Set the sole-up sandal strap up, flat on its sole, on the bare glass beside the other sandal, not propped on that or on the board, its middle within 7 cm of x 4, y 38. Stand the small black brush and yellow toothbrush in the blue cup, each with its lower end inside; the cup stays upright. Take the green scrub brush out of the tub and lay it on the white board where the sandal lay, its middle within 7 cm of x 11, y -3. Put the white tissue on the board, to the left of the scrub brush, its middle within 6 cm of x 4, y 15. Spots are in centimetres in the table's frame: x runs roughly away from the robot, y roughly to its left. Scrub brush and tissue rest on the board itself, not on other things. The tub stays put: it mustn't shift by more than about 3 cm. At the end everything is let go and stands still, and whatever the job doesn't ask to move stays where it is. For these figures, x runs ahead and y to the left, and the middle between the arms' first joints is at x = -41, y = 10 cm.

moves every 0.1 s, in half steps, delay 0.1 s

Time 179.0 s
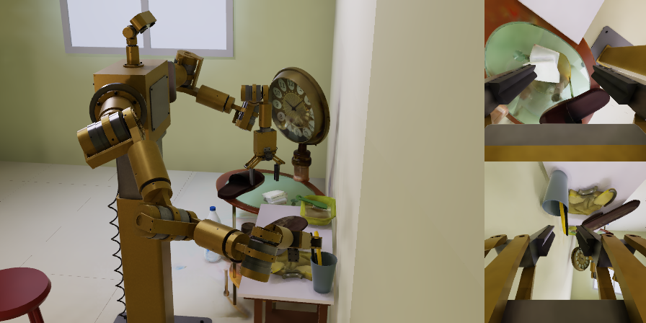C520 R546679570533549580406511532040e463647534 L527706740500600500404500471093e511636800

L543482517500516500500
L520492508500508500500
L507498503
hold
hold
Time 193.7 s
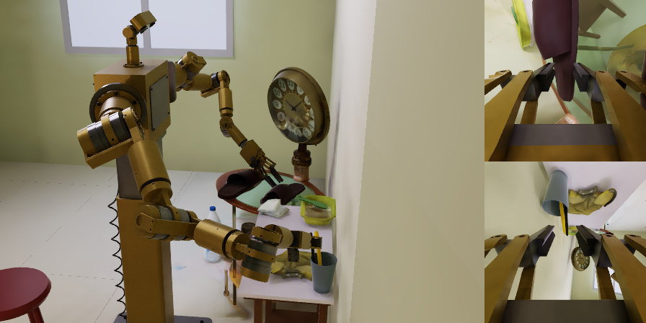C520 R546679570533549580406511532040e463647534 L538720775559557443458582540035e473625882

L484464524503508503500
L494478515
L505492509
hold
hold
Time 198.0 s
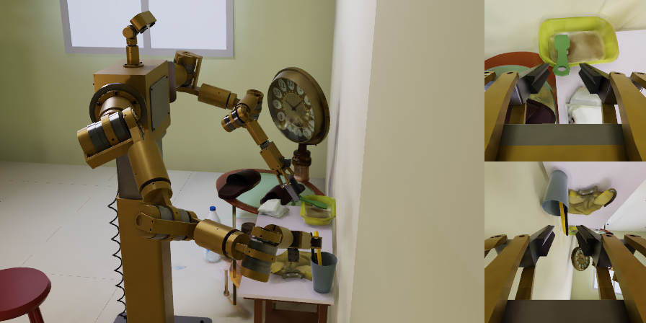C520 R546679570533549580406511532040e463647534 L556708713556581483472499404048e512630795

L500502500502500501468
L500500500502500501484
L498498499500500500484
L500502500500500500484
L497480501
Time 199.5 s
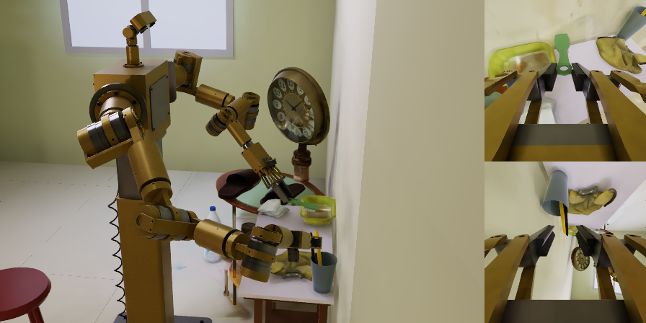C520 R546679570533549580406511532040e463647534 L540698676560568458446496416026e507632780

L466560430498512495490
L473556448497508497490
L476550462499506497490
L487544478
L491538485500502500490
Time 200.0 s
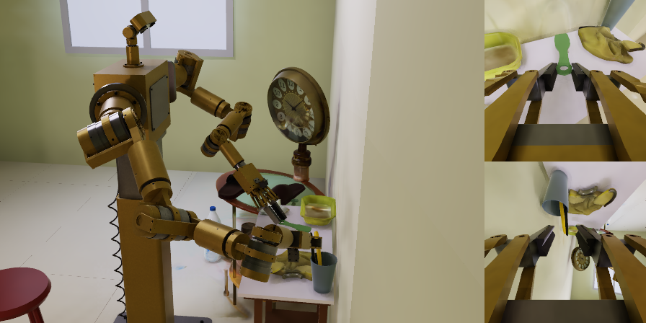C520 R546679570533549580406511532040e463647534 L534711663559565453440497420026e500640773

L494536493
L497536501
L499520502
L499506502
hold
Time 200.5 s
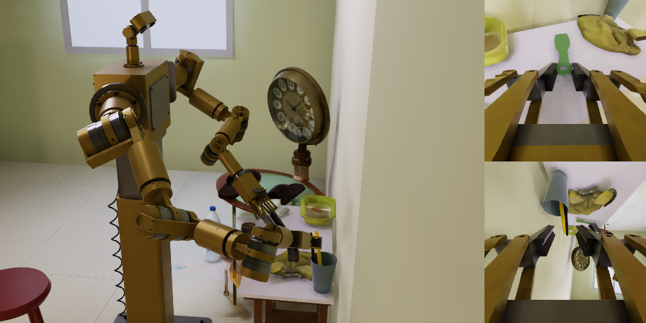C520 R546679570533549580406511532040e463647534 L534718662558566452439496421026e497643772

hold
L500500500500500500535
L500500500500500500535
L500498500500500500528
L498498499500500500508
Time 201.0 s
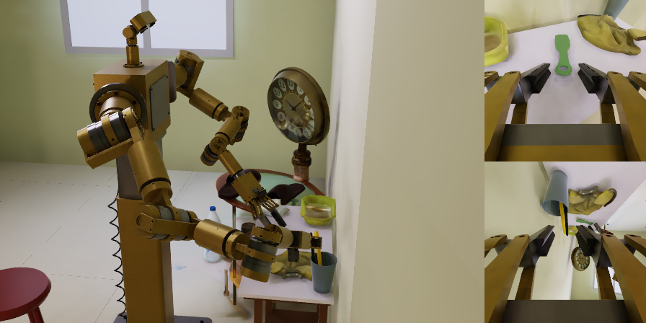C520 R546679570533549580406511532040e463647534 L534718662558566452439496421056e497643772

L491486507
L483472515
L477448519
L476430523
L475418518
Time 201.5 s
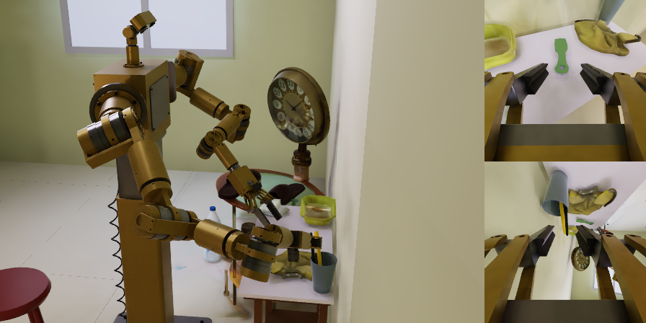C520 R546679570533549580406511532040e463647534 L529710665558566452439496421060e499641773

L475412514
L484432508
L490452504
L495476502
L498492499
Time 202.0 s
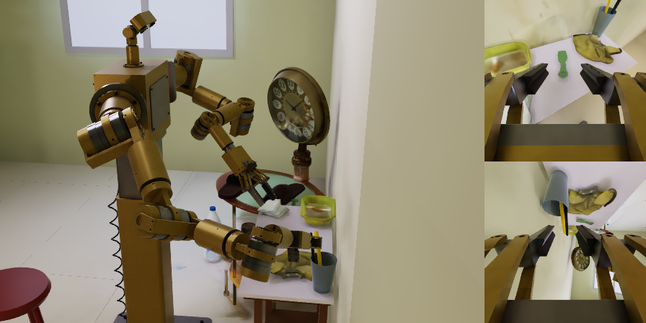C520 R546679570533549580406511532040e463647534 L525694669558565452439496421060e503634774

hold
hold
hold
hold
hold
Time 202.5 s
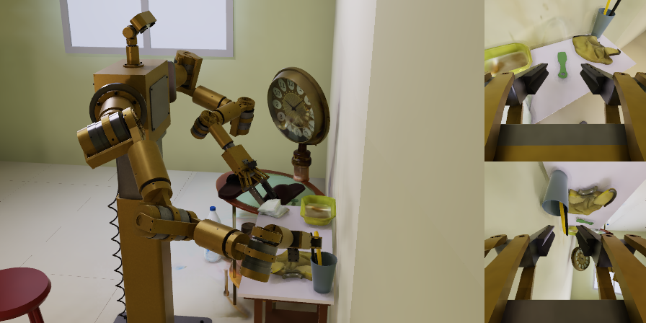C520 R546679570533549580406511532040e463647534 L525693669558565452439496421060e503634774

hold
hold
hold
hold
hold
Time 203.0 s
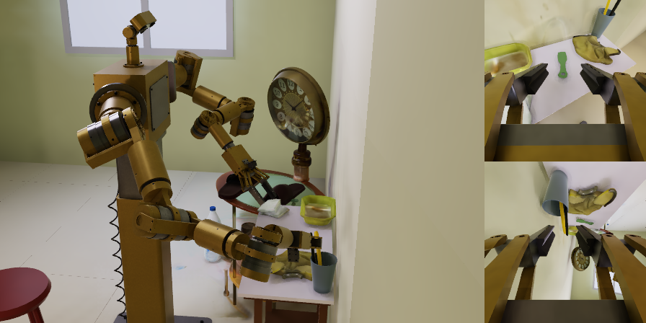C520 R546679570533549580406511532040e463647534 L525693669558565452439496421060e503634774

hold
hold
hold
hold
hold
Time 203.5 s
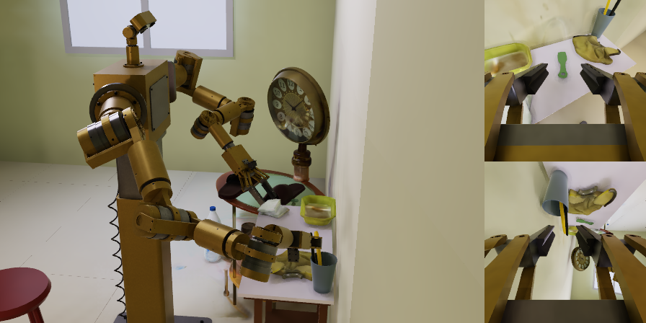C520 R546679570533549580406511532040e463647534 L525693669558565452439496421060e503634774

done
